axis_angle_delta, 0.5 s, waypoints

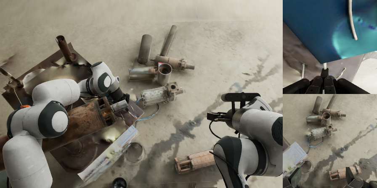R 348 -364 390, 47 1 -88, -2 -100 -2, 89. L 534 50 15, -41 -40 -82, 69 -72 1, 3. Camera 71 -13 1158, 44 -3 -90, -3 -100 1

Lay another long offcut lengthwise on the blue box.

left position: 2.1 3.5 6.3; rotation: 0.10 -0.03 0.99 15.4; gripper: 0.0
